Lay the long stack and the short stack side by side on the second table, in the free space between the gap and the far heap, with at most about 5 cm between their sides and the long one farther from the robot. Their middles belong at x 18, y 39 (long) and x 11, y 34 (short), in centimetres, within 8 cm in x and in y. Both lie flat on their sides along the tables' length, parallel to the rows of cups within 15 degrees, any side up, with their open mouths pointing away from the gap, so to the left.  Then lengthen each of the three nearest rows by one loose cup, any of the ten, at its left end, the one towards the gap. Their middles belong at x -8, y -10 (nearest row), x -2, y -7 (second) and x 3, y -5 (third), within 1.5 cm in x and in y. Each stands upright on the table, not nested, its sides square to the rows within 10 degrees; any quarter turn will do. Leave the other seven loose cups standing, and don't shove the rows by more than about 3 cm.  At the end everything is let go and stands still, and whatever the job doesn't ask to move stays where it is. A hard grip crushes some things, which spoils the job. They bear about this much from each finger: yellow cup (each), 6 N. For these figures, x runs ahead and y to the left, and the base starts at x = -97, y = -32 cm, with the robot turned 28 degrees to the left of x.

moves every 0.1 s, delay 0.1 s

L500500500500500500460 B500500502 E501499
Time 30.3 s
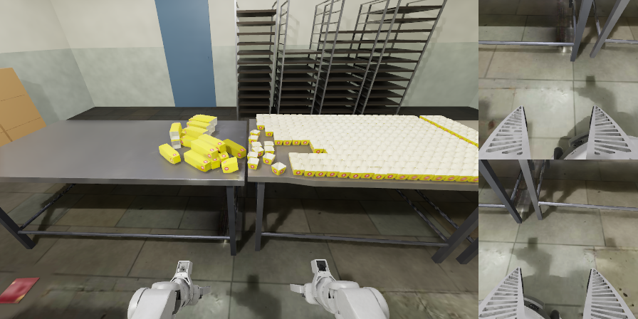C532 R567716345500588548600501498119e554608230 L452717345502588547600500497119e439608231 E500533

L500500500500500500460
L500500500500500500473
hold
hold
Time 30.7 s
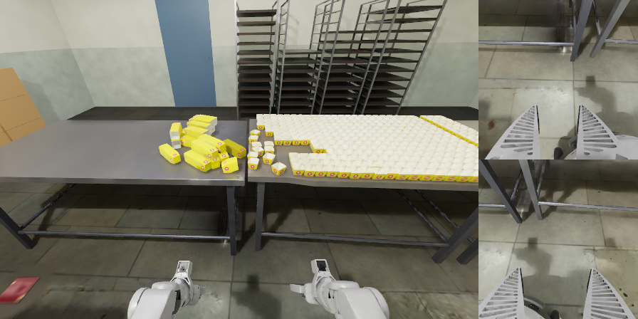C532 R567716345500588548600501498119e554608230 L452717345502588547600500497074e438608231 E500533

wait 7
L503494511502502500500e498500504
L511475539508506499500e492500514
L523446576515513499500e484499530
L536415605522520499500e477495545
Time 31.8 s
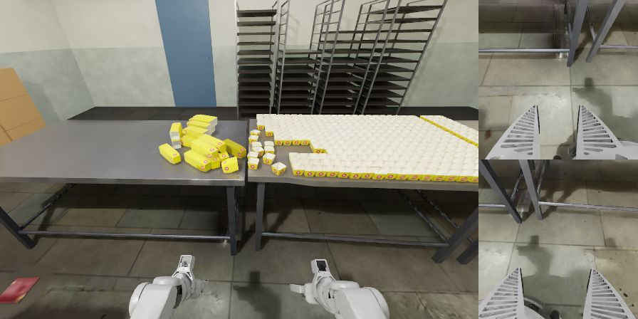C532 R567716345500588548600501498119e554608230 L456711354506585552600499491073e436608235 E500533

L549387618527527500500e470490557
L529423575518517501500e480491538
L534411568519520503500e477485542
L563382568524532506500e468474557
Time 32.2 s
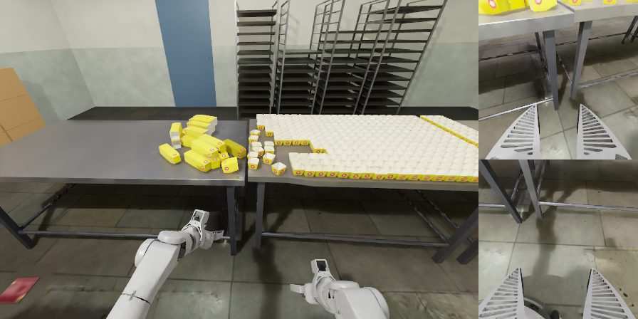C532 R567716345500588548600501498119e554608230 L474677390526567569593504462073e428604252 E500533

L539408551519522505500e476479542
L535411535518524508500e474471543
L555399519520536514500e466455554
L549388510523541521500e460438560
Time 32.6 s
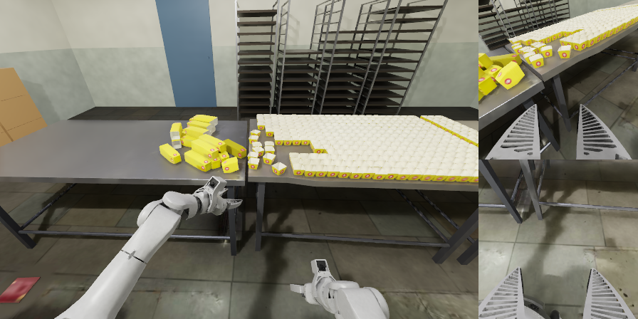C532 R567716345500588548600501498119e554608230 L501633406555550567563529427073e415591272 E500533

L525413493518538526500e461430551
L499438482514534530500e463426539
L473457478511528532500e466426526
L452471478507522532500e469429513
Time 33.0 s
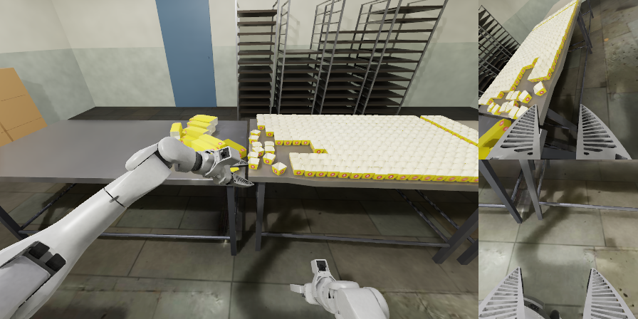C532 R567716345500588548600501498119e554608230 L508611397564561548511554417073e403568288 E500533

L439480481504517530500e474435504
L434482485502512526500e479444497
L436484488501507522500e483455492
L449487492501504516500e488468492
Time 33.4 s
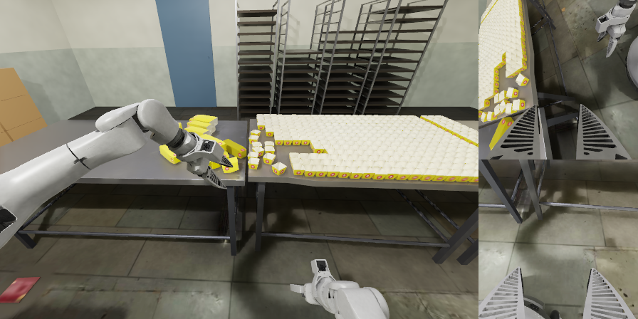C532 R567716345500588548600501498119e554608230 L486606387546581536470552420073e394546290 E500533

L467491496501502510500e492481494
L485495500501500504500e497491497
L495498501
L498499501
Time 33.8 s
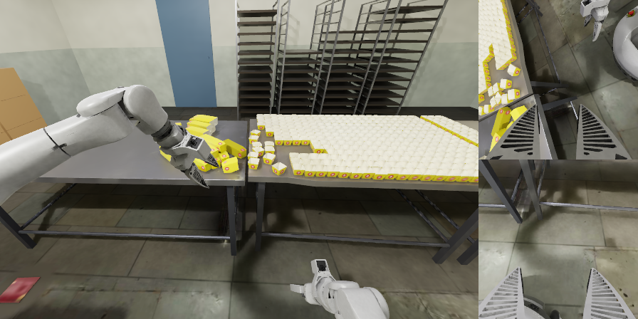C532 R567716345500588548600501498119e554608230 L475603385537586535462549421073e391538288 E500533

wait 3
B505502496
B509504492
B514506489
B518508488
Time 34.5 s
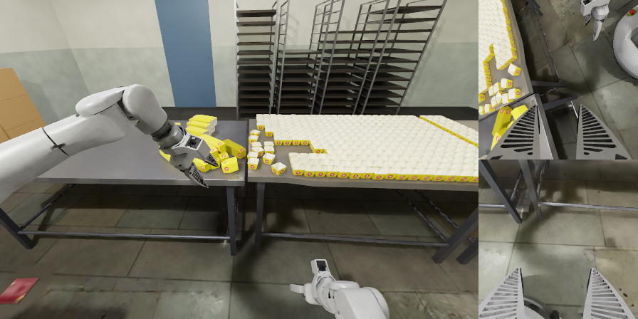C533 R565715344500588548600501498119e553607229 L473602384537586536462549421073e389536287 E500533

B520509488
B521509488
B521510487
B520510487
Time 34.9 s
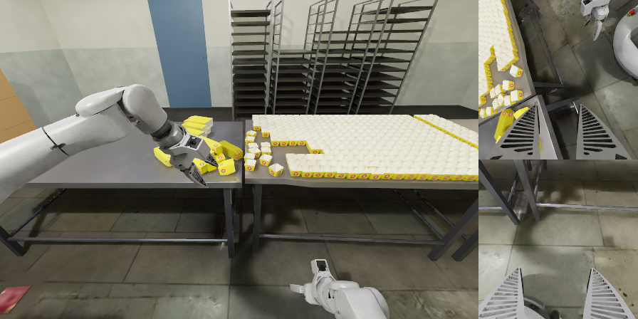C533 R567718347500588548600501499119e555610232 L475605387536586536462549421073e391540289 E500533

B520510487
B520510487
B521510487
B521510487
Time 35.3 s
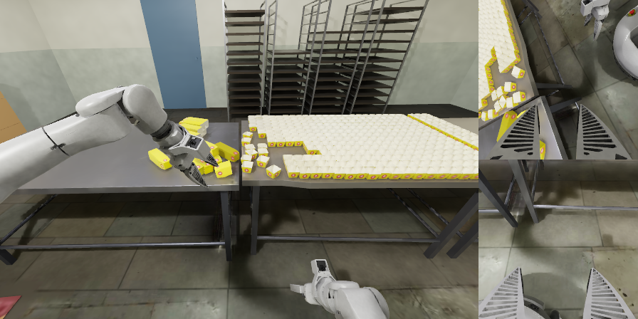C533 R567720344500588548600501498119e555612229 L475607385537586536462549421073e391542287 E500533

B521510488
B521510488
B521510487
B520510487
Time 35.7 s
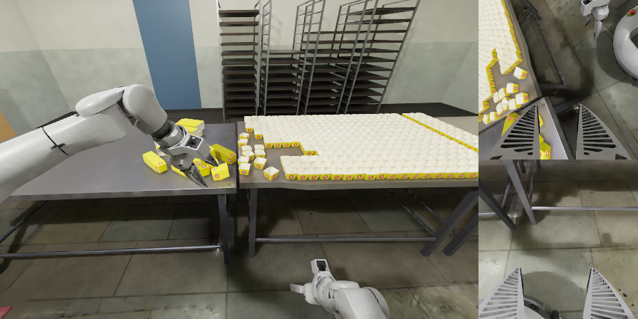C533 R562720344500588548600501498119e550612229 L471607385537586536462549422073e386542288 E500533

B520510487
B520510487
B520510487
B521510487
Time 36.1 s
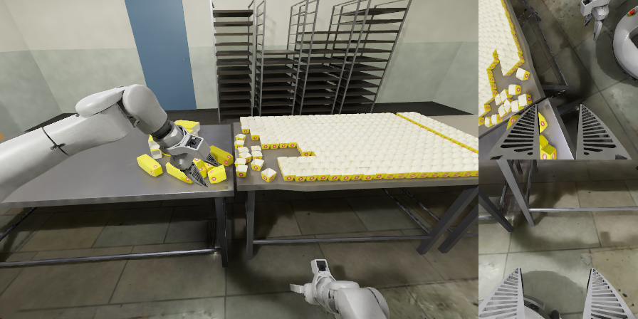C532 R567715347500588548600501498119e554608232 L475603388537586536462549422073e390537291 E500533

B521510487
B521510487
B521510488
B520510488
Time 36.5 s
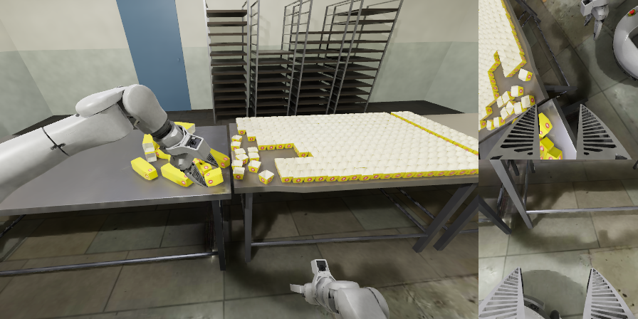C532 R569715346500588548600501499119e557608231 L477603386536586536463549421073e393537288 E500533

B520510488
B520510487
B520510487
B521510487
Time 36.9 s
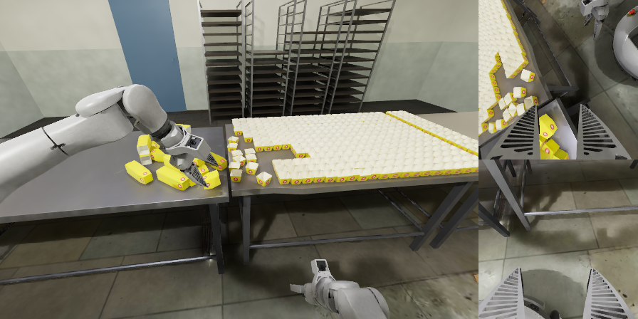C532 R568721344500588548600501498119e555614229 L476609385537586536462549422073e392543288 E500533

B521510487
B521510487
B521510487
B520510487
